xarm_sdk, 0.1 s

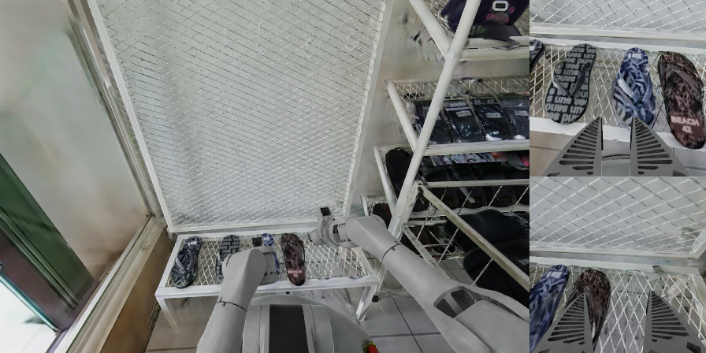R 546 -135 111, 65 15 -74, 22 -98 -1, 100. L 392 93 82, 54 10 -84, 19 -98 0, 48. Base. Camera -127 24 814, 86 5 -51, 4 -100 -4
right.set_servo_cartesian([546.1, -135.0, 110.6, -179.6, -42.0, 12.1])
right.set_gripper_position(712)
left.set_servo_cartesian([391.8, 93.2, 81.6, -180.0, -33.0, 10.7])
left.set_gripper_position(337)
base.move(0.0, 0.0, 0.0)

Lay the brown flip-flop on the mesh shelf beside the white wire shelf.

right.set_servo_cartesian([545.9, -135.1, 110.4, -179.6, -42.0, 12.1])
right.set_gripper_position(720)
left.set_servo_cartesian([391.8, 93.2, 81.6, -179.9, -33.0, 10.7])
left.set_gripper_position(343)
base.move(1.1, -9.3, -1.1)
